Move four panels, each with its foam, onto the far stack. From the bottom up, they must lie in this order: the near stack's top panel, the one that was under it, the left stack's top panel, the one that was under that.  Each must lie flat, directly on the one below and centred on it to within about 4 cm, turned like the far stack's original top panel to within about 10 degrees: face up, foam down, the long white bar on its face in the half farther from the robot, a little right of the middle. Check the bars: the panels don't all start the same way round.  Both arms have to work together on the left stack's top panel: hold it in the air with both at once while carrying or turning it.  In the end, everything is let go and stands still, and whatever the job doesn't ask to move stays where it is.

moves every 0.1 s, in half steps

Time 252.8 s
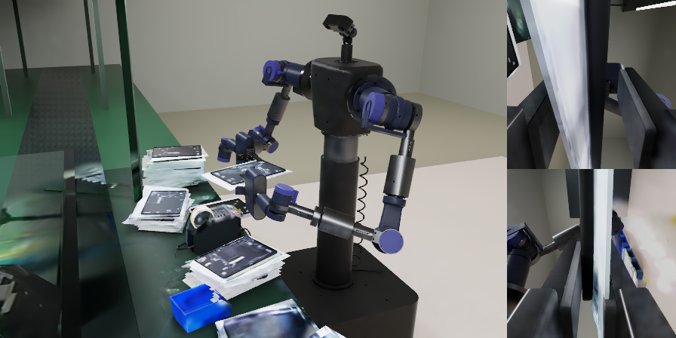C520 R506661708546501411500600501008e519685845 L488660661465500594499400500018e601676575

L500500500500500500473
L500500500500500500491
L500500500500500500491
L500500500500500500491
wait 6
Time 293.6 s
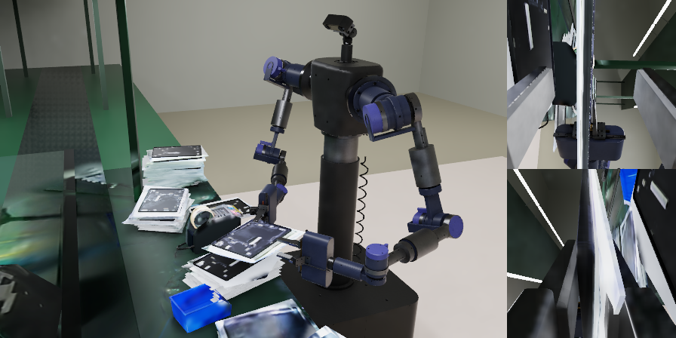C520 R501692636468500405500600500010e528686799 L516690592417501556499400500045e652675596

L428514569e461526526
L464504534e480512514
L493500506
hold
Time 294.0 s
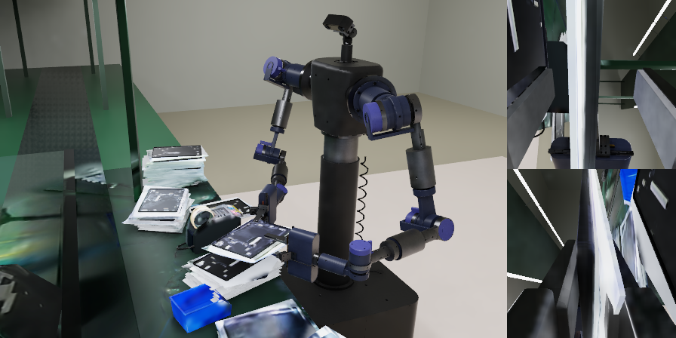C520 R501692636468500405500600500010e528686799 L509690599418500557500400500045e647678599

hold
hold
L500500500500500500460
L500500500500500500460
L500500500500500500472
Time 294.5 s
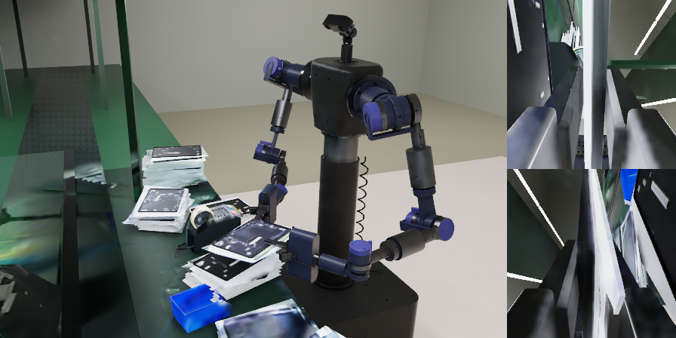C520 R501692636468500405500600500010e528686799 L509691599418501557500400502011e647678599

L500500500503500499489
L500500500503500499490
L500498500503500499490
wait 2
R490490509 L490488511
R482478521500502500491 L479478522
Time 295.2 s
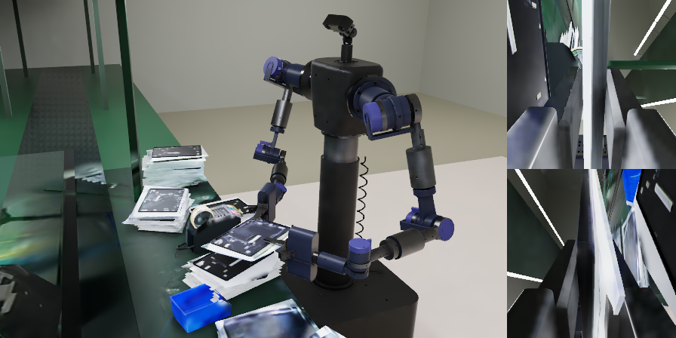C520 R499690637468500405499600501010e529686800 L508689600417501556500400502011e647678599

R476472530 L473472526500502500490
R473470533500504500491 L470468529500504500490
R470468536 L466464534
R469464538501504498491 L465462536501504498490
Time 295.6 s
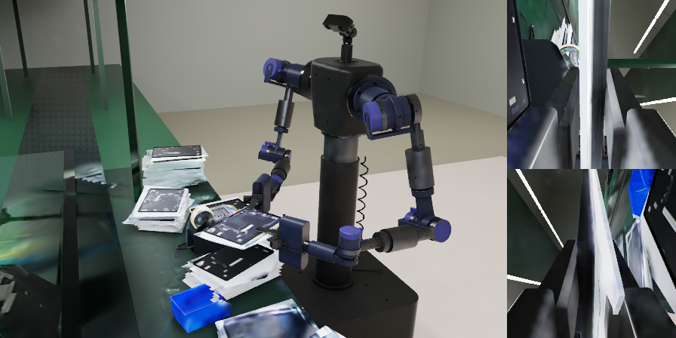C520 R493683644466500406498600501010e537687805 L501682607418501558500400501010e644679599

R468462539499506497491 L465458538
R470464540 L462458539502504501490
R466462541501504498491 L462458539502506501490
R468462541e572484495 L462458539
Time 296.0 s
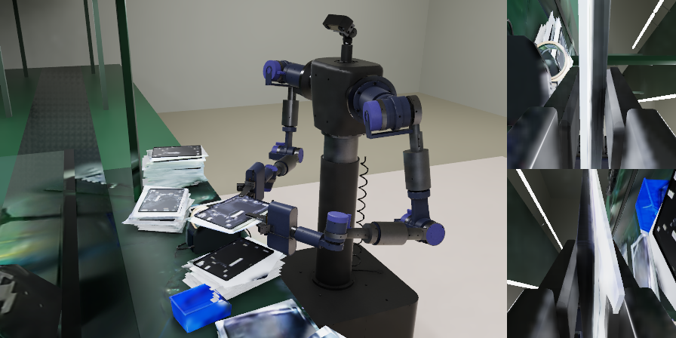C520 R486674652463500407498600501010e550685806 L493674615420501560500400501010e638680596

R468462539499504497491 L463460537501504498490
R471464538499504497491 L463460537
R472464535500504500491 L466462534502504501490
R473468533 L469466531
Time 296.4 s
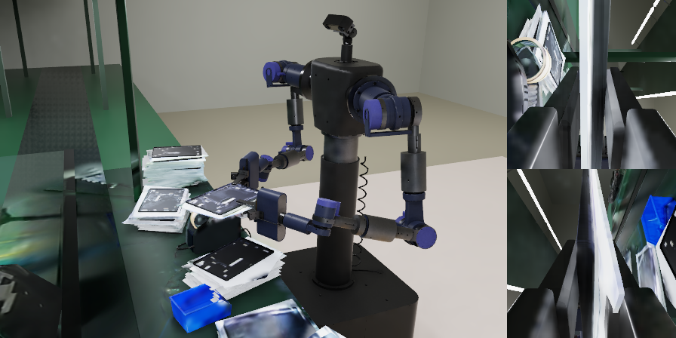C520 R480666660461500408498600501010e560682805 L485666623422500562500400501010e631681593

R477472528499504497491 L473468528e472500479
R480474525 L476472525501504498490e472498477
R489486513e488506510 L486484514
R497498503e480510514 L497494503
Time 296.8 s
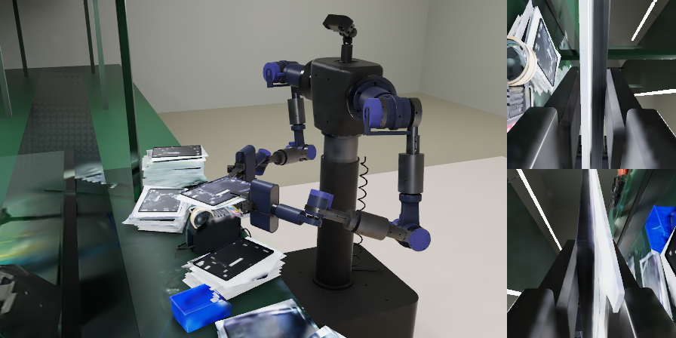C520 R476662664459500409499600501010e562682804 L481661627423501564500400502010e625681589

hold
hold
hold
R500500500500500500537
R500500500500500500537
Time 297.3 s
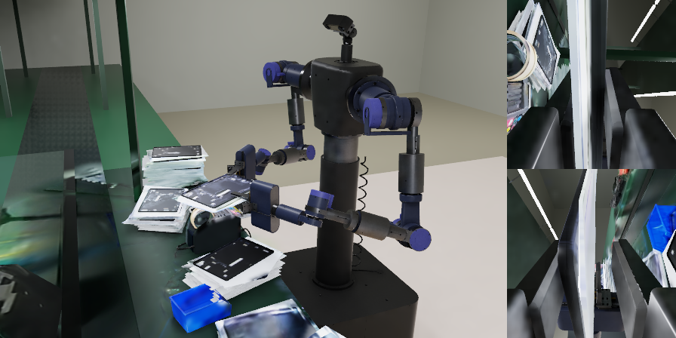C520 R477661664459500409499600500034e561682805 L481661627423501564497400499010e626681589

R500500500500500500522
hold
hold
hold
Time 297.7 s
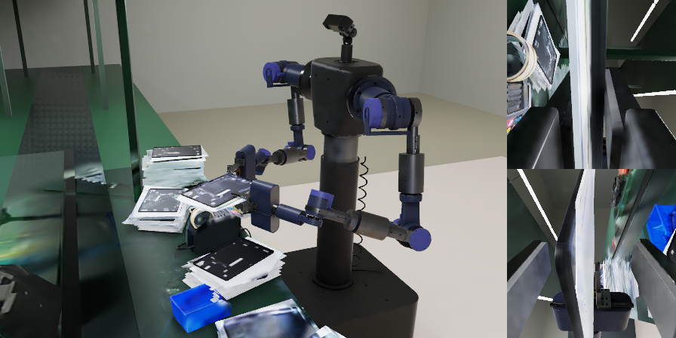C520 R477662664459500409499600500046e561682805 L481661627423501564498400499010e626681589

hold
R505500510
R509502521
R513502524
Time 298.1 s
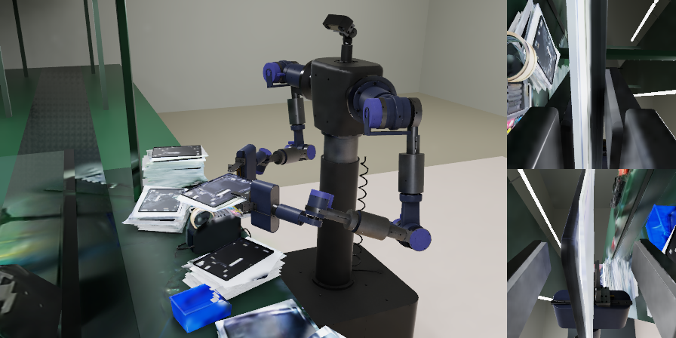C520 R477662666459500409499600500046e562682807 L481661627423501564498400500010e626681589

R513500524
R511500523e491508535
R509502522e487510536
R507500515
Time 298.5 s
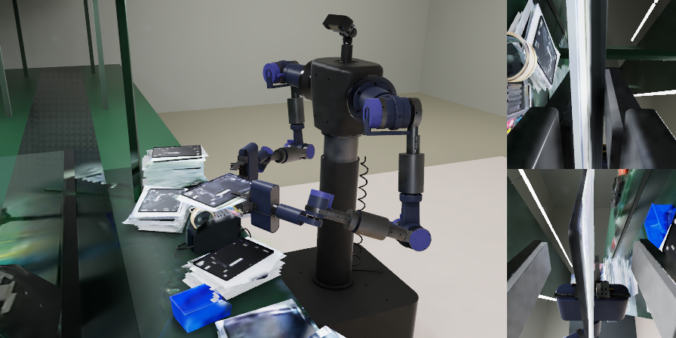C520 R479662672459500409500600500046e562683813 L481661627423501564498400500010e626681589

R506500513
R508498514
R507496515
R506498513e494504517
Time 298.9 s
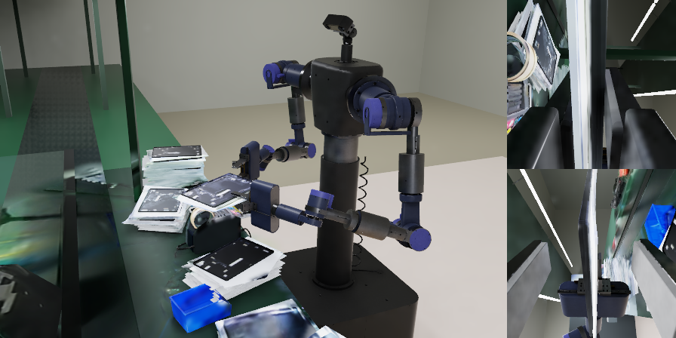C520 R481661675458500409500600500046e564683816 L481661627423501564498400500010e626681589

R510480525e510498519
R518462539
R513476524
R502494507
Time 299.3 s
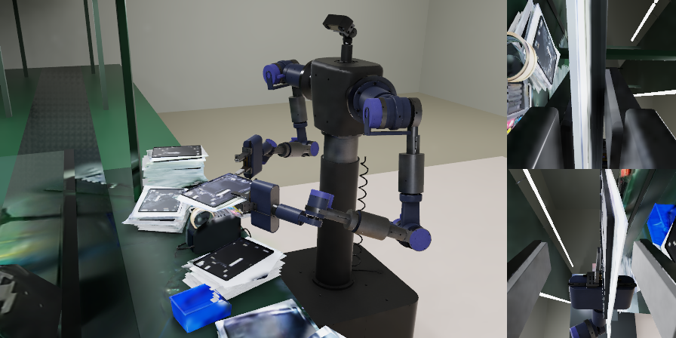C520 R483656680458499409499600500046e568682819 L481661627423501564498400500010e626681589

hold
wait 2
R511508500503496499500e506498500
R542520501505482498500e516494508
R576522507505468498500e527490514
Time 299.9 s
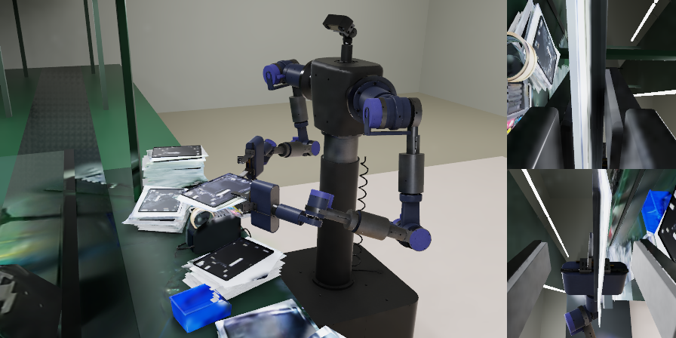C520 R490659680467502406499600503046e569681820 L481661627423501564498400500010e626681589

R594510516501462498500e532486518
R592492521494464498500e528488517
R560488518494476500500e519492511
R523494506497490501500e508496503
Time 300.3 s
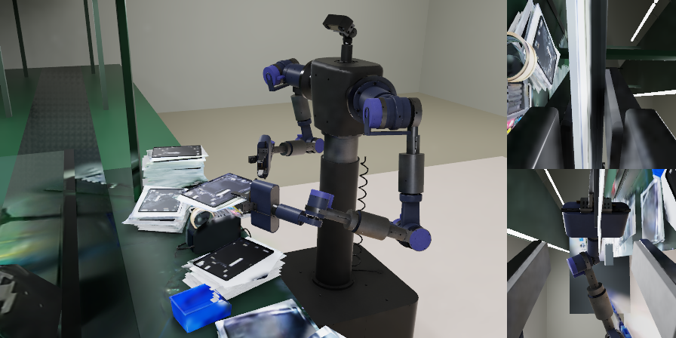C520 R505658684488500401499600501046e574679823 L481661627423501564498400500010e626681589

hold
hold
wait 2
L500502500e499502504
L498502499498502499491e491504507
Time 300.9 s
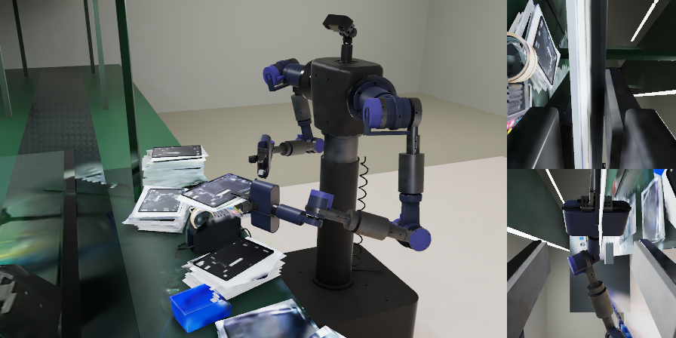C520 R505658684489500401499600500046e574679823 L481661627424501564498400501010e625682590

L496502499498506499491e479508509
L495502496498508499491e469510514
L498504495496512499491e459512519
L500504496496514499491e449514524
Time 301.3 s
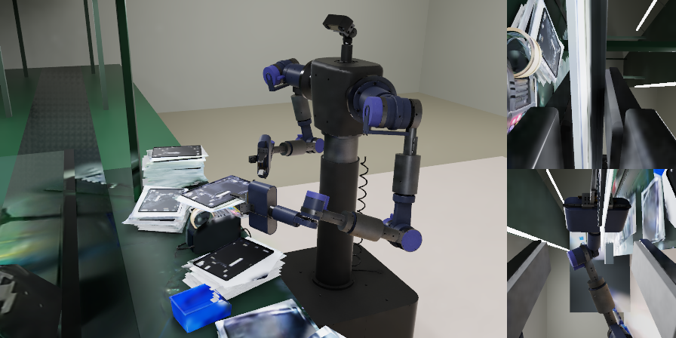C520 R505658684489500401499600500046e574679823 L481662626427503569498400502010e620683592

L501506498497516497491e443514526
L504506500497518497491e434512529
L510504502499522497491e429510531
L516502504501524496491e424506532
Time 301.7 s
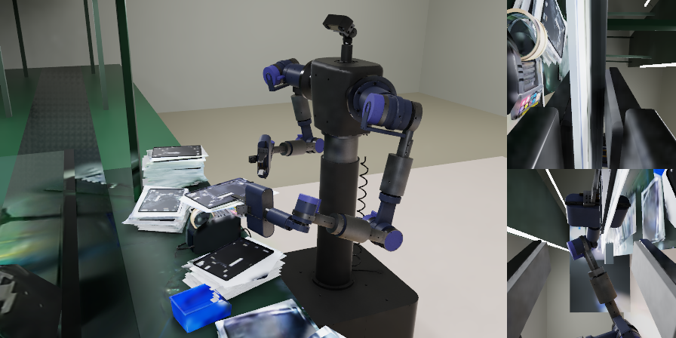C520 R505658684489500401499600500046e574679823 L483664626439506579495400504010e605686599

L521502508501526496491e422502533
L526500512501528498491e421500535
L529496515503528499491e421496535
L534496517504530500491e425492536
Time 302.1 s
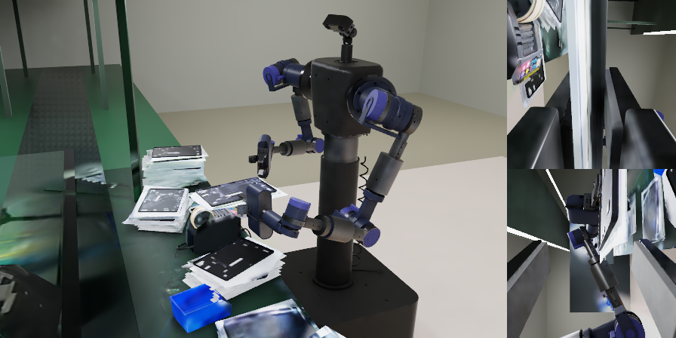C520 R505658684489500401499600500046e574679823 L489664628457506590494400504010e589685606

L538496518504530501491e427488535
L540496519504530501491e432486535
L540496519504530501491e437484532
L536496518503526503491e445484529
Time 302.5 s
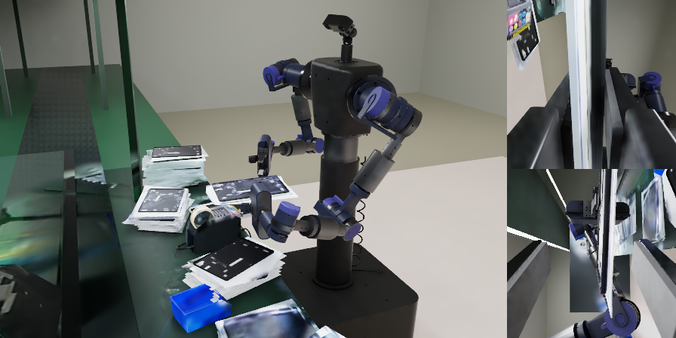C520 R505658684489500401499600500046e574679823 L498663632478503597496400502010e575683612

L532496516503522503491e454486526
L527496512503520503491e463486520
L523498508501516503491e472490513
L513500505501508503491e484494509
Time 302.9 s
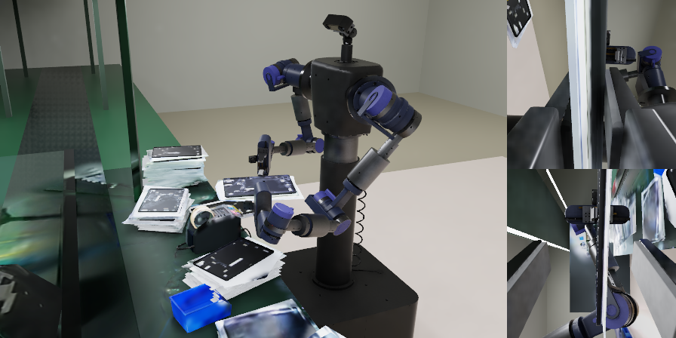C520 R505658684489500401499600500046e574679823 L502662633489501599498400501010e568681616

L505500504e493498506
hold
hold
hold
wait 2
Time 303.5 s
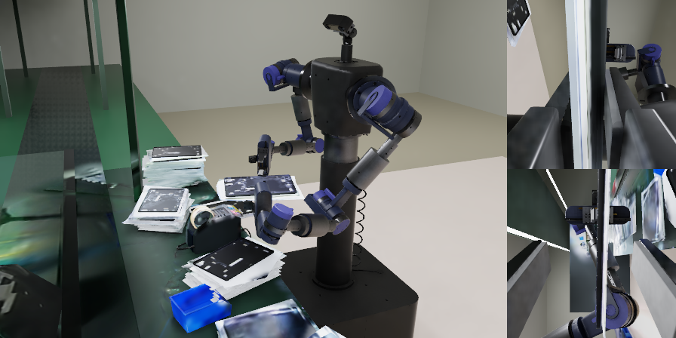C520 R505658684489500401499600500046e573679823 L503662634490501600499400501010e568680616

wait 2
R499498480e473512503
R495500449e414536507
R494500447e401538508
R496500475e447518504
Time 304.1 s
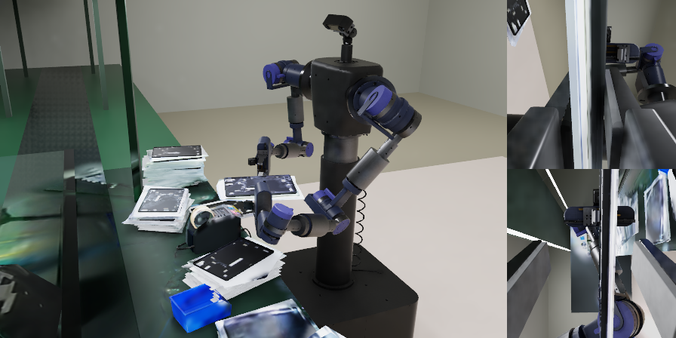C520 R505658676489500401500600500046e561684823 L503662634490501600499400501010e568680617

R500500496
hold
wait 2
R494508475e492502480
R487520427e473506441
